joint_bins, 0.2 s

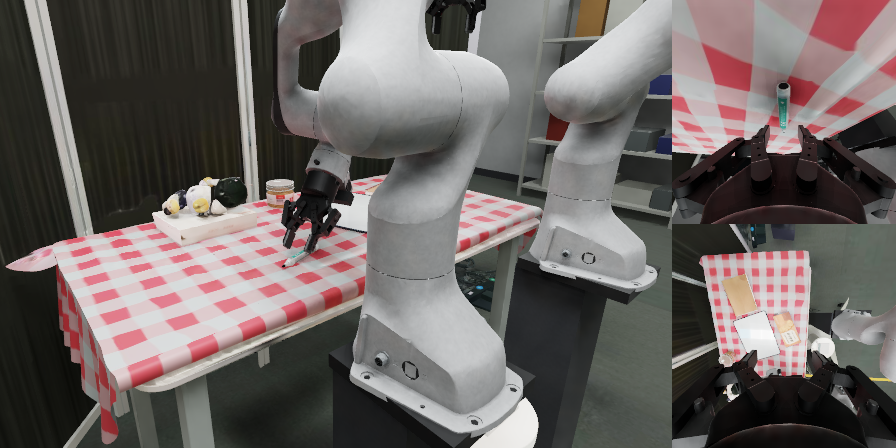R joints -1 -41 0 -131 -1 93 45, 340 -260 469, 4 -1 -100, -100 2 -4, 85. L joints 0 25 -26 -133 42 115 -34, 373 164 39, -21 61 -76, -94 -33 0, 45. Camera -323 641 378, 72 -60 -33, -64 -77 0

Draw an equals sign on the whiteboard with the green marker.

128 128 128 128 128 128 128 255 127 131 129 128 130 129 126 135
